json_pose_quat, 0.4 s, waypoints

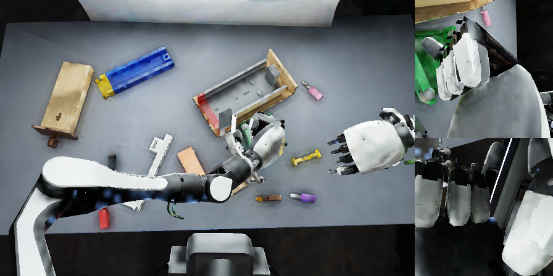R 314 -296 130, -49 -4 -87, 11 -99 -1, 34, tips 39 101 69, 40 44 76, 25 72 4, 39 72 -9, 55 69 -26. L 435 -77 25, 32 12 -94, 34 -94 0, 32, tips 30 -98 70, 31 -43 70, 17 -69 6, 32 -69 -7, 46 -70 -20. Camera 155 8 867, 29 2 -96, 0 -100 -2
{"right": {"position": [0.314, -0.296, 0.130], "rotation": [0.007, 0.965, 0.055, -0.256], "gripper": 0.034, "thumb": [0.039, 0.101, 0.069], "index": [0.040, 0.044, 0.076], "middle": [0.025, 0.072, 0.004], "ring": [0.039, 0.072, -0.009], "little": [0.055, 0.069, -0.026]}, "left": {"position": [0.435, -0.077, 0.025], "rotation": [0.031, -0.970, -0.169, -0.171], "gripper": 0.032, "thumb": [0.030, -0.098, 0.070], "index": [0.031, -0.043, 0.070], "middle": [0.017, -0.069, 0.006], "ring": [0.032, -0.069, -0.007], "little": [0.046, -0.070, -0.020]}}

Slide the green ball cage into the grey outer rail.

{"right": {"position": [0.339, -0.262, 0.113], "rotation": [0.003, 0.981, 0.081, -0.177], "gripper": 0.032}, "left": {"position": [0.435, -0.071, 0.047], "rotation": [0.029, -0.970, -0.175, -0.166], "gripper": 0.039}}
